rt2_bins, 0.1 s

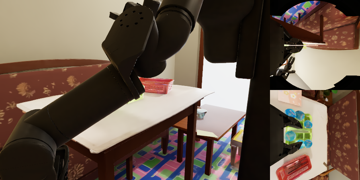R 438 74 194, 47 -1 -88, -3 -100 0, 65. L 312 499 22, 84 -55 -1, 1 0 100, 5. Camera -240 762 272, 63 -74 -23, -77 -64 -1

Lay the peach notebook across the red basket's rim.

0 124 103 131 128 128 128 98 128 121 142 129 127 128 255
